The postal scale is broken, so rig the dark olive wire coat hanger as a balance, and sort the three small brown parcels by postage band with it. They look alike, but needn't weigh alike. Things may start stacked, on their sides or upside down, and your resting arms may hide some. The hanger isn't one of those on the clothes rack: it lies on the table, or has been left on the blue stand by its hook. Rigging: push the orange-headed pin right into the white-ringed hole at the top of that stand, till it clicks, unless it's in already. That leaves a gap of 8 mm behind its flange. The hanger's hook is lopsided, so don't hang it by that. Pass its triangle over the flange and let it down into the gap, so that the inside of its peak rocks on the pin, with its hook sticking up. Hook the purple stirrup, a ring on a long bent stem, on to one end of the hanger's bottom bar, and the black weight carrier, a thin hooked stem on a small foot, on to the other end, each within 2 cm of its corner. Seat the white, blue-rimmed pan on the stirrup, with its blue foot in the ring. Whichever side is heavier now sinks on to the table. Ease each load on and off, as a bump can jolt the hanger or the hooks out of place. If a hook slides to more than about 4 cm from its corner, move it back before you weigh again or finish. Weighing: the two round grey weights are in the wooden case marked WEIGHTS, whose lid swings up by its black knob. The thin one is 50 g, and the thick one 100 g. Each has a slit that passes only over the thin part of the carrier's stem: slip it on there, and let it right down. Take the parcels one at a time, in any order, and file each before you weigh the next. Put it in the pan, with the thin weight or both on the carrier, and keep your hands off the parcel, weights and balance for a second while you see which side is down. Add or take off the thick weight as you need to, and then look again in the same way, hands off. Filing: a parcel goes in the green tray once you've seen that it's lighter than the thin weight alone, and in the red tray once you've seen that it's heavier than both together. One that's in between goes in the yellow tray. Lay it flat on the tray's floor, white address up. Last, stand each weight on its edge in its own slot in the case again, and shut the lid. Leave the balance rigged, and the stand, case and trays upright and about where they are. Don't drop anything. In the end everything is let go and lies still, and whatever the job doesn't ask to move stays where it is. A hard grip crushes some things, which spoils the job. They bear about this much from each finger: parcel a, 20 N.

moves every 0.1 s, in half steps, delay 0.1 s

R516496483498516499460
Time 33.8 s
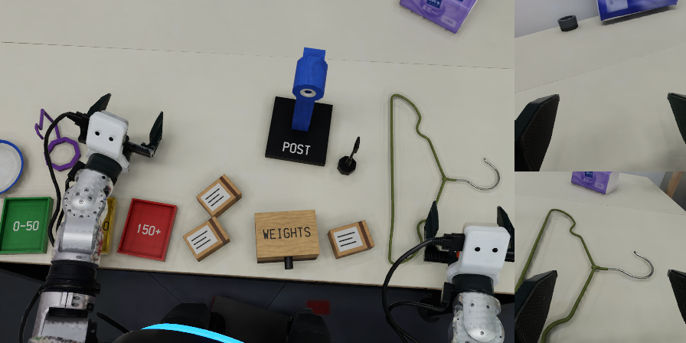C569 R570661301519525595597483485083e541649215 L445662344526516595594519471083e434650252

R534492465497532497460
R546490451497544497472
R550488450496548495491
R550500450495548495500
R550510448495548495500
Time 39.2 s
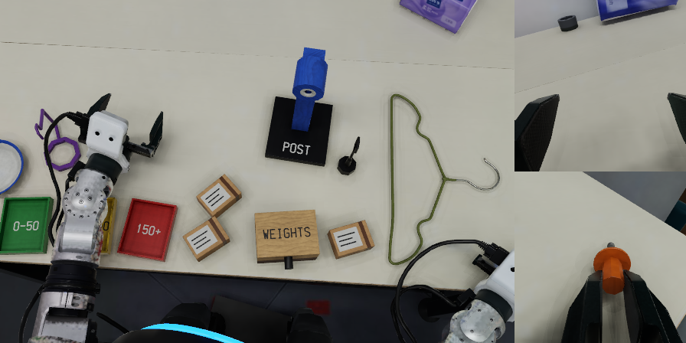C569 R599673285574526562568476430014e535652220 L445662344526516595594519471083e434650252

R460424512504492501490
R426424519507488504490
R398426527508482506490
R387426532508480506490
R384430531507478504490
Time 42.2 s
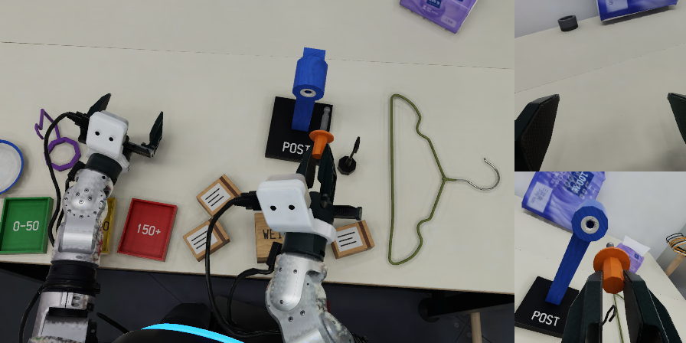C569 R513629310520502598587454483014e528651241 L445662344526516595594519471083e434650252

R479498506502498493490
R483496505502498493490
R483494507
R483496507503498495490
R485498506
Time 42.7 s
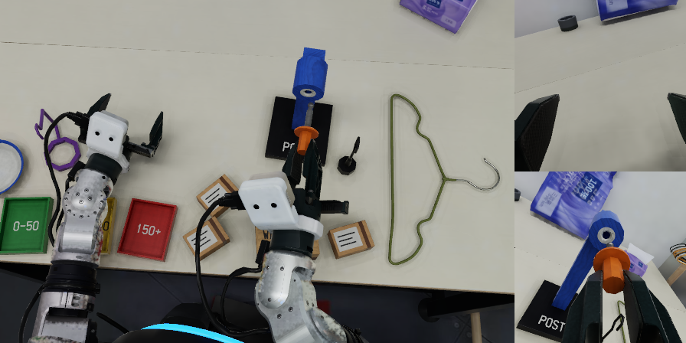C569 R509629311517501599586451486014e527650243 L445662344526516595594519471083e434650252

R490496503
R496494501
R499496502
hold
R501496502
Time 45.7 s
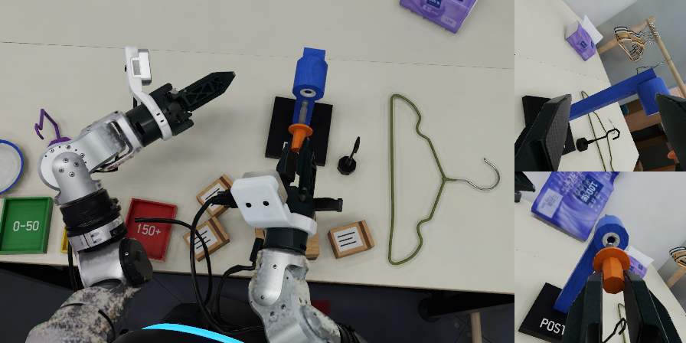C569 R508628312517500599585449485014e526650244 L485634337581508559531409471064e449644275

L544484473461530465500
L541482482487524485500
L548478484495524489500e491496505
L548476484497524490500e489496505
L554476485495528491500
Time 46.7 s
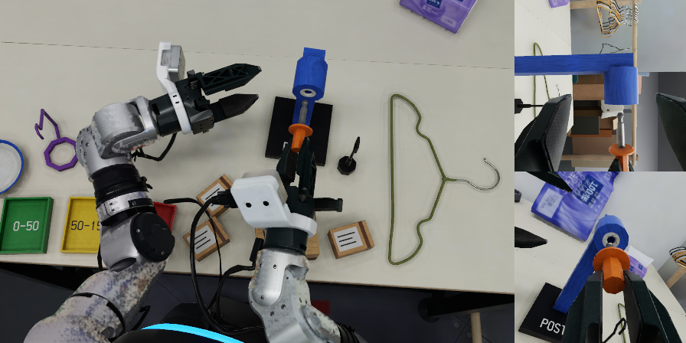C569 R508628312517500599585449485014e526650244 L496630333593503538504400498064e456638280

L528488490499514496500
L528486490499514498500
L528486490499514496500
L524488491499512498500
L517492493502508499500
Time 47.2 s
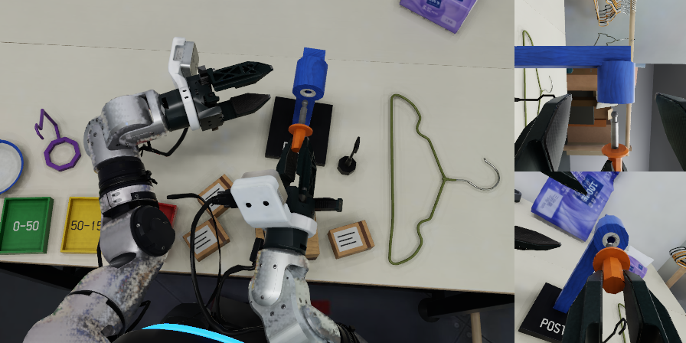C569 R508628312517500599585449485014e526650244 L500629332595502532501400500064e457636282

L512490492502506499500
L513490494504506499500
L511488495504506499500
L511488495504506499500
L509494495
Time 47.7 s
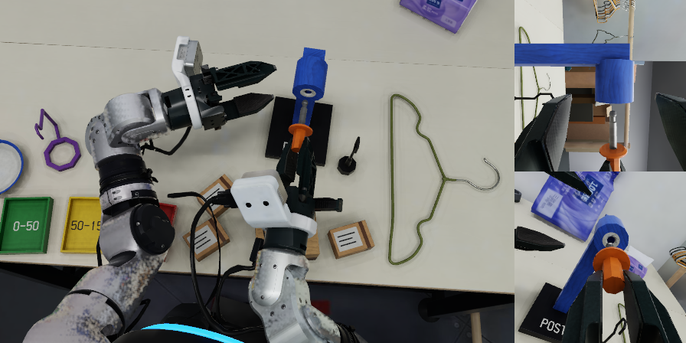C569 R508628312517500599585449485014e526650244 L501629332595501530501400500064e457636282

L505496496
L503494497e495504497
L501496498
hold
hold
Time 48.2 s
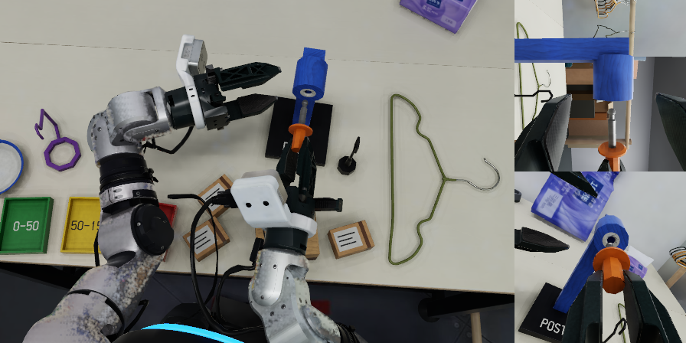C569 R508628312517500599585449485014e526650244 L502628331596501528502400499064e456636282

hold
hold
hold
hold
hold
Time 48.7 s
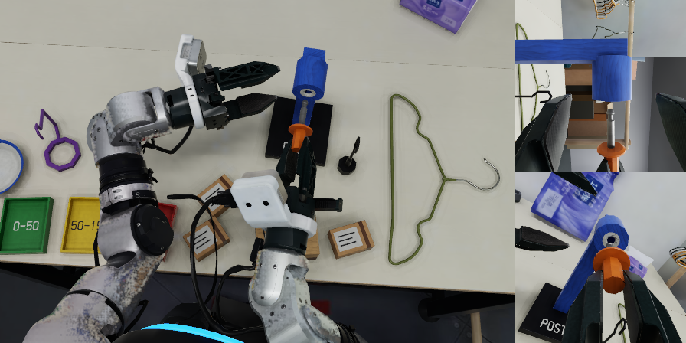C569 R508628312517500599585449485014e526650244 L502628331596501528501400499064e456636282

hold
R502500501500498500490 L520500503500498500500
R507498502498496501490 L535498505
R507496502 L533502505
L529502506499496504500
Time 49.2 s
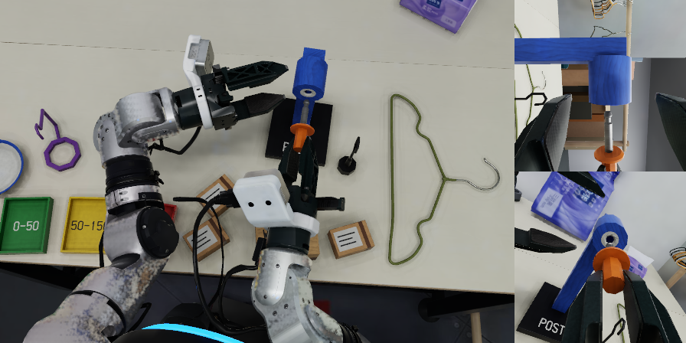C569 R508628312516500599585449486014e527650244 L505628331596500529500400499064e458636282

L529500506
L531500506
L523502506
L520502503
L520502503
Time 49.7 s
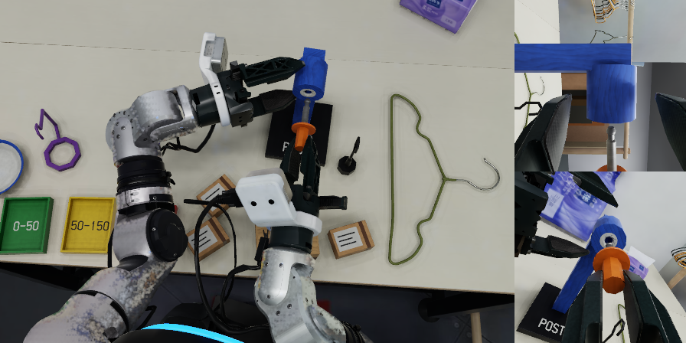C569 R508628312515500599585449487014e527649244 L509628333595500531501400500064e461636282

L522502504
L524504504
L522504504
L515502502
L510502499
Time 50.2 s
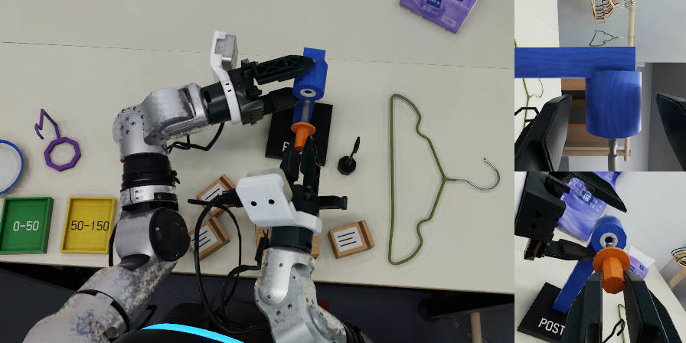C569 R508628312515500599585450487014e527649244 L513628334595500531501400500064e461635282

L504500501501500502460
L504500499501502502460
L504500499501502502460
L504500499501500502460
L504500501501500502460
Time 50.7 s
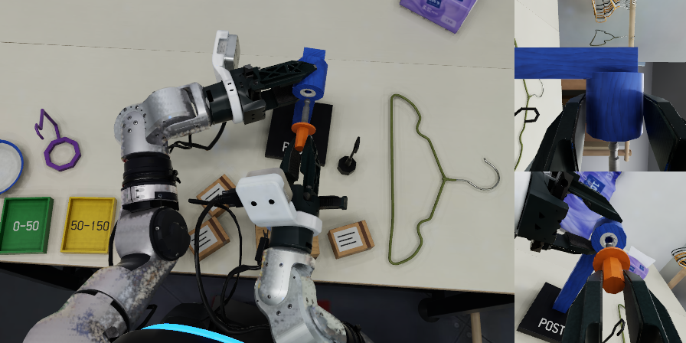C569 R508628312515500599585450487014e527649245 L513628334595501530501400500040e461635282

L504500501501500502460e494502500
hold
hold
hold
hold
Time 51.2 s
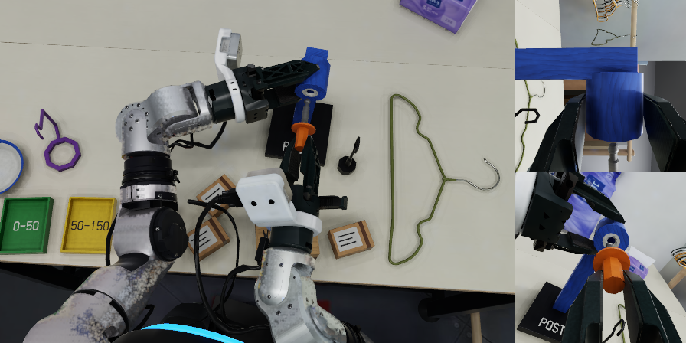C569 R508628312515500599585450487014e527649245 L514628334595502530502400499040e461635282

hold
hold
hold
hold
R501500502
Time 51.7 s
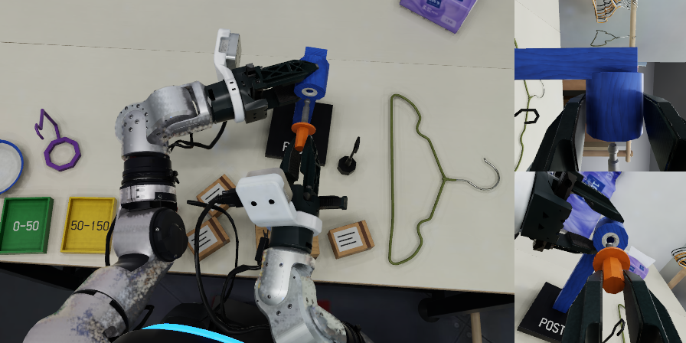C569 R508628312515500599585450487014e527649245 L514628334595501531502400499040e461635282

R502500506
R502498508
R503500510
R503502512
R503502512
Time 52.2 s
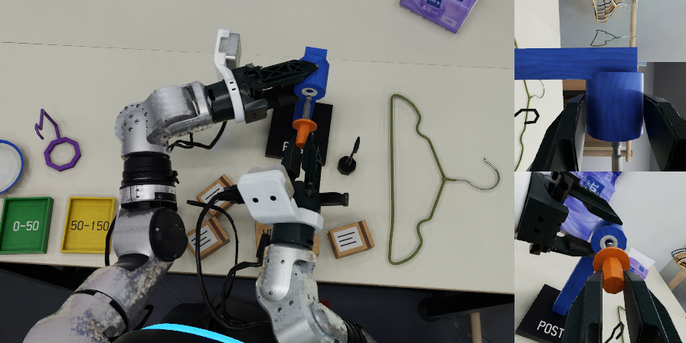C569 R509627313515500599586450487014e527649245 L514628334595501531502400499040e461635282

R504502513
R504502513
R502502514
R502502514
R502502514
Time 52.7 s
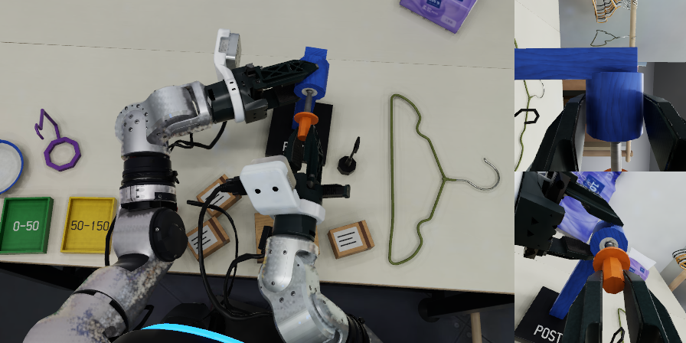C569 R509627316515500599585450488014e528648246 L514628334595501531502400499040e461635282

R502500514
R501500510
R502500506
hold
hold
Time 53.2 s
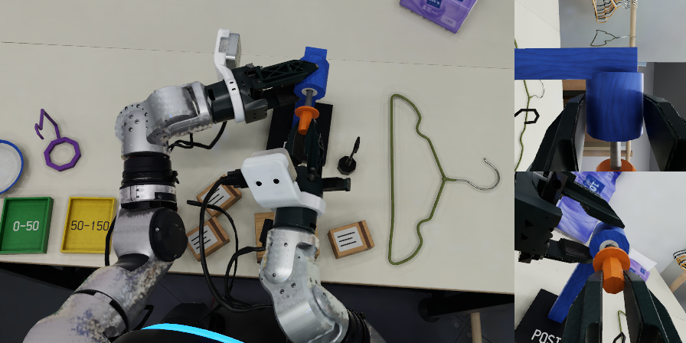C569 R510627318515501599585449488014e528648247 L514628334595501531502400499040e461635282

hold
R501500502500502500509
hold
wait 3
R502500506
R503500512
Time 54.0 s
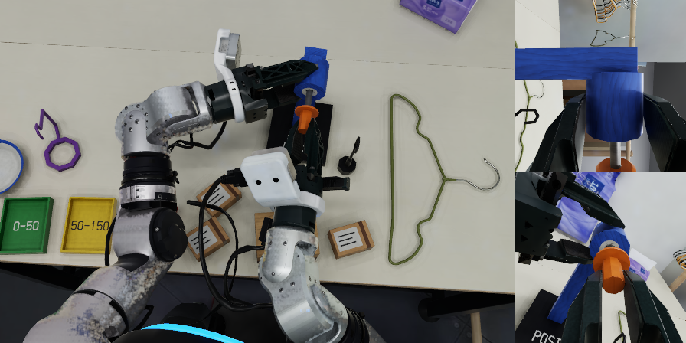C569 R510628318515501599585450487015e527648247 L514628334595501531502400499040e461635282

R501500510
R501500512
R502500514
R501500512
R501500512
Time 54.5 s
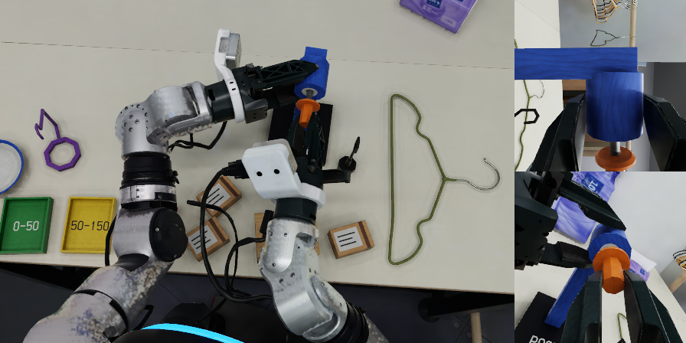C569 R510628321516501599585449487015e527647248 L514628334595501531502400499040e461635282

R501500512
R501500510
R501500512
R502498514
R501500512
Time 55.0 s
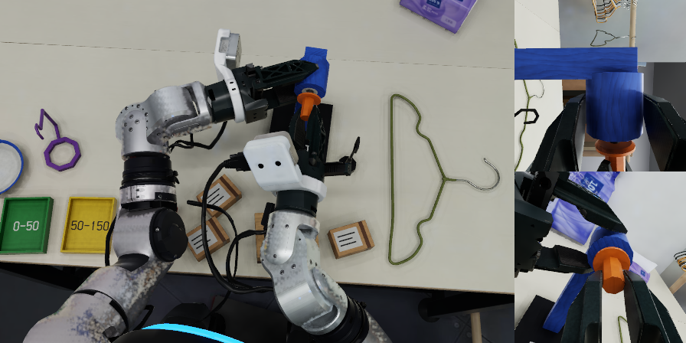C569 R511628323516500599585449487015e528647249 L514628334595501531501400500040e461635282

R502500508
R503500503 L498502494
R500500500 L498502494
L498502494
L498502494
L498502494
R499500496500500500514 L498502494
